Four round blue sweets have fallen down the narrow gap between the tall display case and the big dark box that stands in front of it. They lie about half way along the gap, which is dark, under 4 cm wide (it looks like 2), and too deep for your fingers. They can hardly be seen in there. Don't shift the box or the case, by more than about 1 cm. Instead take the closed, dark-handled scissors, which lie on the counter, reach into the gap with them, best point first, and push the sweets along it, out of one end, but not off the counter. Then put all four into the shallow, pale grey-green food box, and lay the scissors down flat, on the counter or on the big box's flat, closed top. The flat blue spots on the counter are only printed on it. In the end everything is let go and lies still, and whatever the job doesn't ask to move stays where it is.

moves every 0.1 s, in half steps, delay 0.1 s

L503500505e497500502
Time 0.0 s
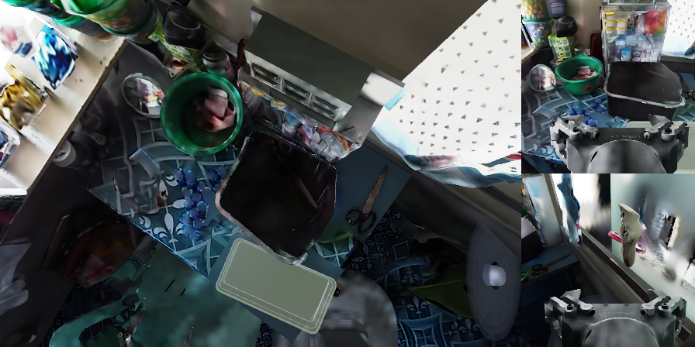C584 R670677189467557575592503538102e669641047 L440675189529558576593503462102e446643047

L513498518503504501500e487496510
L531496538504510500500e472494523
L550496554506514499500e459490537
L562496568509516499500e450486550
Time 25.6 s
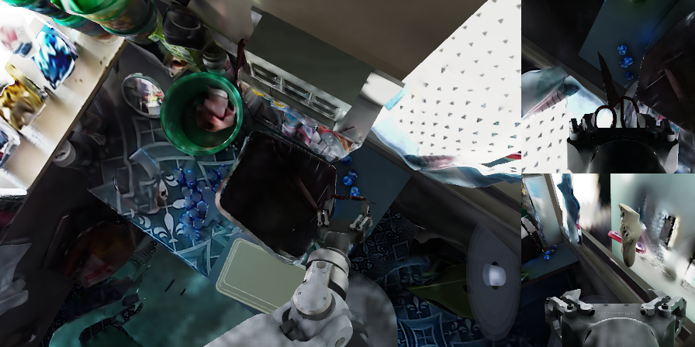C584 R670677189467557575592503538102e669641047 L535690249532571562408538505067e438598164

L481504490487476470490
L481502490486476471490
L482502489487478473490
L482502492487476473490
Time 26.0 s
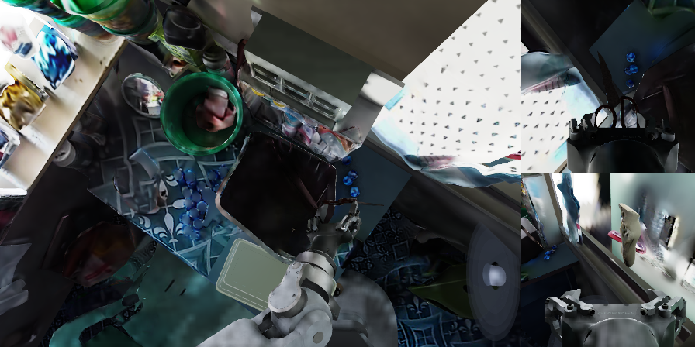C584 R670677189467557575592503538102e669641047 L531691247536571561418555485067e431604158

L482504489486476471490
L481504490487476473490
L478506490485476474490
L480504489485476474490
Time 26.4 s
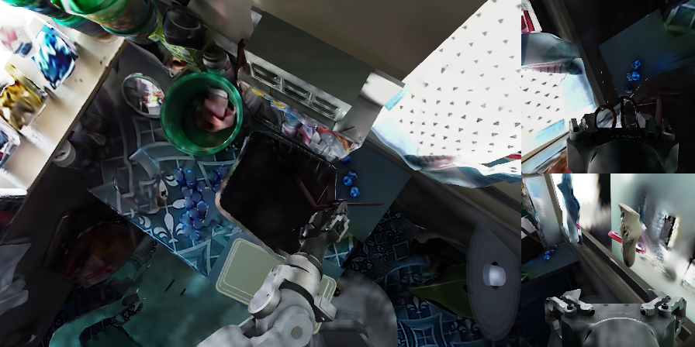C584 R670677189467557575592503538102e669641047 L527693244540570560435567465067e426609152

L478504490485474474490
L479506487485476474490
L477506488483476475490
L475506489483474475490
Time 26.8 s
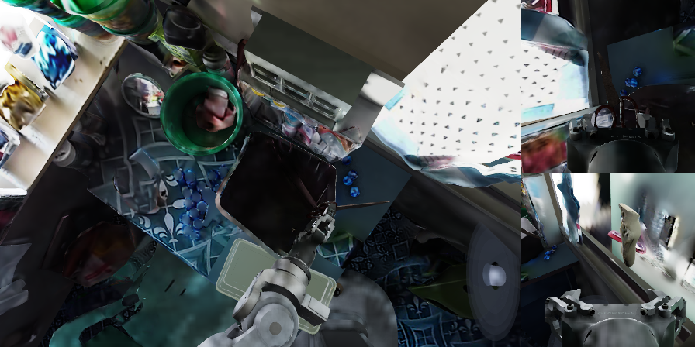C584 R670677189467557575592503538102e669641047 L523695241542570558456572446067e422614145

L474504492484474477490
L475508489483476478490
L475506489482476476490
L472508491483474475490
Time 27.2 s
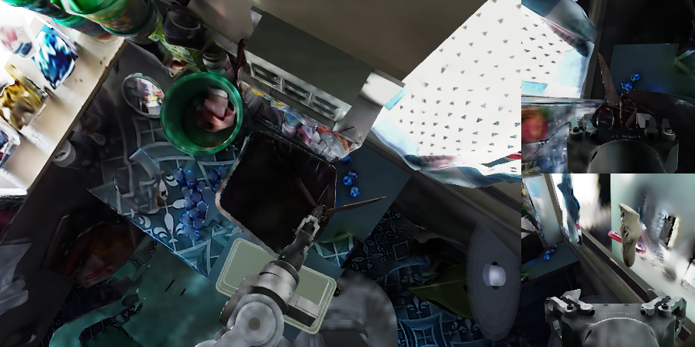C584 R670677189467557575592503538102e669641047 L518697238544570556479569430067e420617139

L469508495484472477490
L470510492483474478490
L471508494483474478490
L467510496483474478490
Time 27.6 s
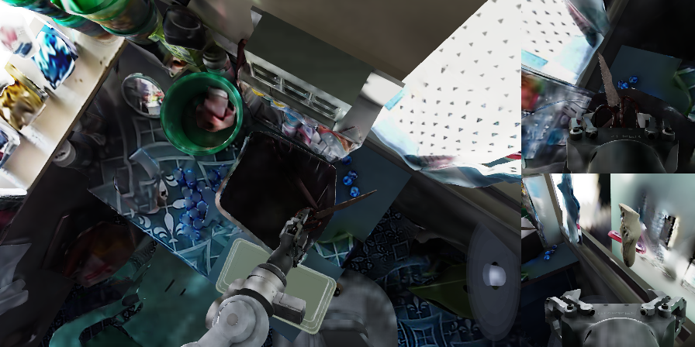C584 R670677189467557575592503538102e669641047 L513699236545570555505560420067e417620132

L467510498483474478490
L465512499484472477490
L465512499485472478490
L464514498484472479490
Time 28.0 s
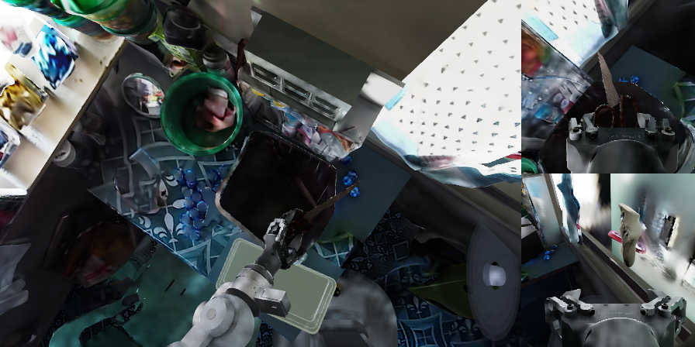C584 R670677189467557575592503538102e669641047 L507702234547570555529546416067e416622127

L464514502483472478490
L463516503483472478490
L459516505484472479490
L459518505484472479490
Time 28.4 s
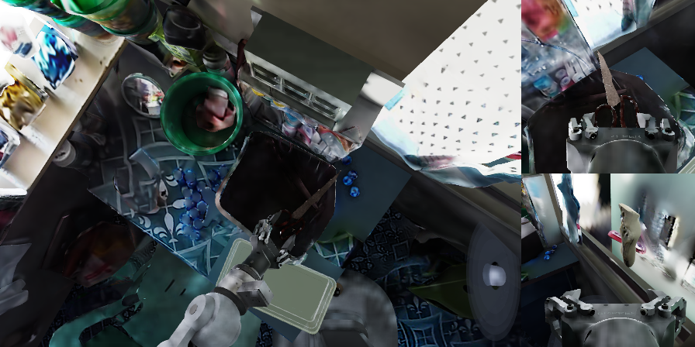C584 R670677189467557575592503538102e669641047 L501705234547569555552529419067e415623122

L458520503484470479490
L460520502484470479490
L462520501484472479490
L460520502484472479490
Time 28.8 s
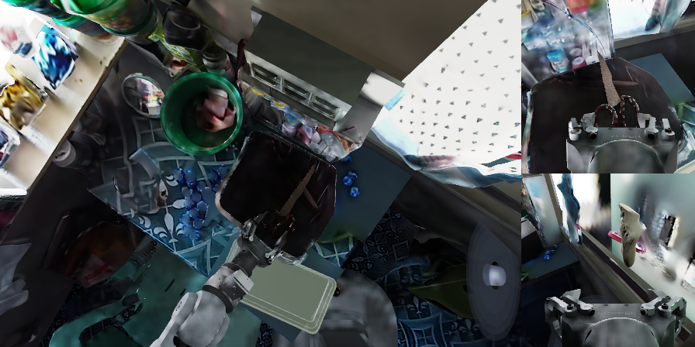C584 R670677189467557575592503538102e669641047 L494708234547569556570509429067e415624119

L471530503489482488490
L487538501496494498490
L497530499
L497518499
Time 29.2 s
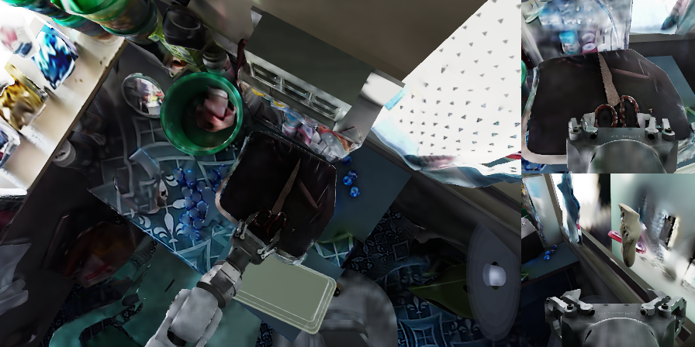C584 R670677189467557575592503538102e669641047 L491714234546569556577500436067e415624119

L498506504503500501521
L499502503502500499521
L498502501500500500518
L497502499500500500506
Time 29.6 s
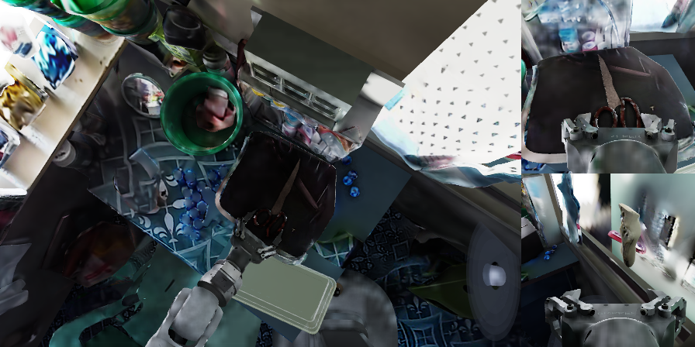C584 R670677189467557575592503538102e669641047 L490715234546568556577500436084e415624120

hold
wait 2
L497474499
L497446499
L526432506502500499460
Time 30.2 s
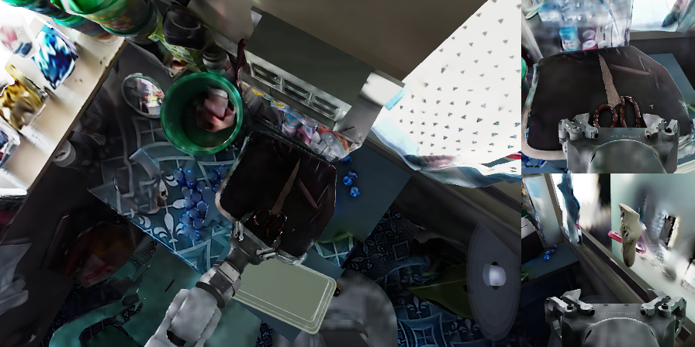C584 R670677189467557575592503538102e669641047 L489713233546569556577500437087e415624119

L554442506502500499460
L542468501501502502460
L519486501501502502475
L501496502500500500487
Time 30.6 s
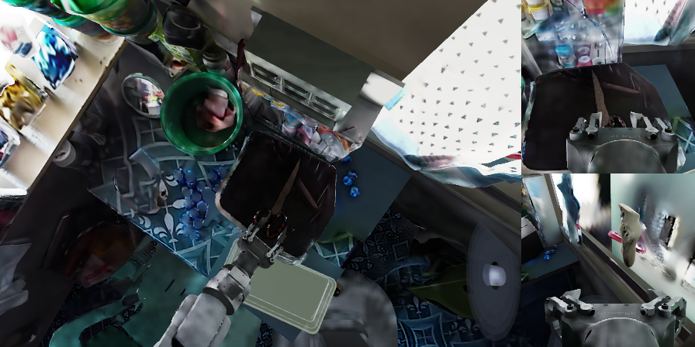C584 R670677189467557575592503538102e669641047 L496704234546569556577500437043e415624119

L501496502502500499495
L501496502
hold
hold
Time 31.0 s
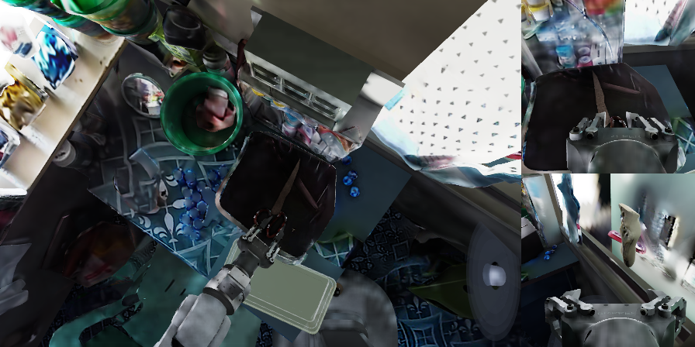C584 R670677189467557575592503538102e669641047 L496704234546569556577500437034e415624120

hold
L528500512493492504500
L556502521487484505500
L570496517487488505500
L562500515487486505500
L566502522486484508500
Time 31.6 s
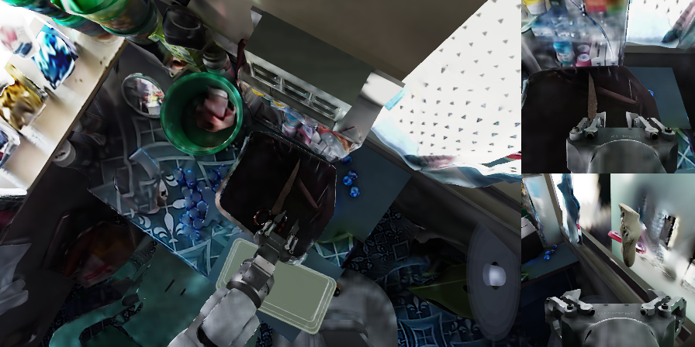C584 R670677189467557575592503538102e669641047 L505705238538575555584497446034e418621133

L566502518488488507500
L562502520487486505500e552454602
L560504523485480506500e566446607
L553500525489484509500
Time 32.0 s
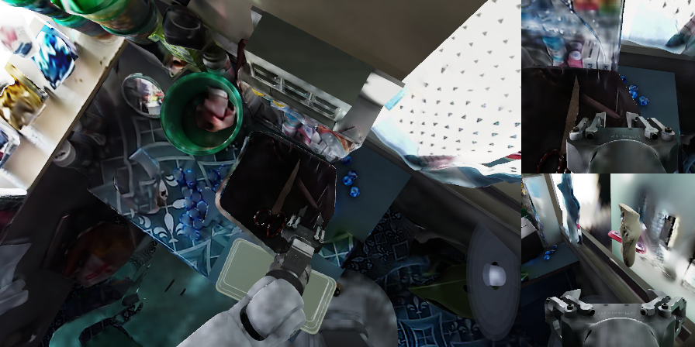C584 R670677189467557575592503538102e669641047 L519705241528582550590495457034e427614154

L553506525488484507500
L561506529485482506500
L558504529488484507500e584466578
L551514533490482506500e587472570
